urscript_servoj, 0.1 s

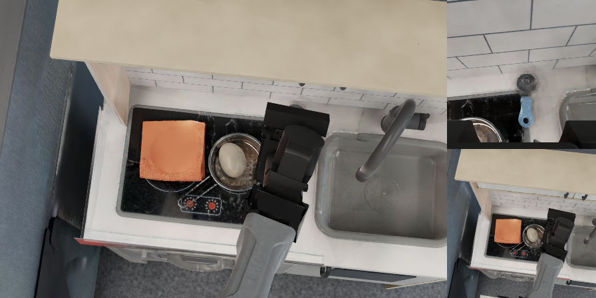R joints -16 102 61 -8 -8 -7, 414 -100 53, 65 -5 -75, -10 -100 -2, 31. Camera 161 -30 1217, 22 2 -98, 10 -99 0
servoj([-0.2771, 1.7859, 1.0697, -0.1460, -0.1324, -0.1241])
rq_move(149)

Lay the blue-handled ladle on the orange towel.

servoj([-0.2774, 1.7582, 1.0870, -0.1232, -0.1183, -0.1051])
rq_move(148)
